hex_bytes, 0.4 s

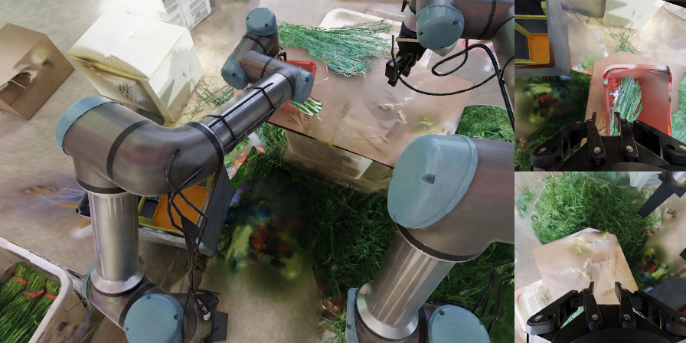R 316 704 627, -1 100 -1, -78 -1 -63, 47. L -36 827 708, 4 99 12, 31 -13 94, 40. Camera 935, -10 89 45, 99 11 0

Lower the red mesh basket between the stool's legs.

8047FF8058008008007898027FF7FD7FB8017F6FF9
